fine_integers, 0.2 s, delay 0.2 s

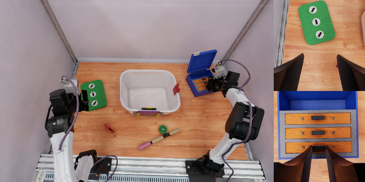R 485 -400 85, 74 20 -64, 27 -96 1, 25. L 265 351 264, 82 4 -56, 4 -100 0, 64. Camera -89 48 970, 51 3 -86, 3 -100 -1
48482,-39977,8467,-27342,-3821,-12734,2519,26479,35071,26427,-27592,-554,-14549,6423

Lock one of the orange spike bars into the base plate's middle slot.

48373,-40075,10729,-27384,-3820,-12641,0,26884,29964,27356,-27961,1857,-16810,6452
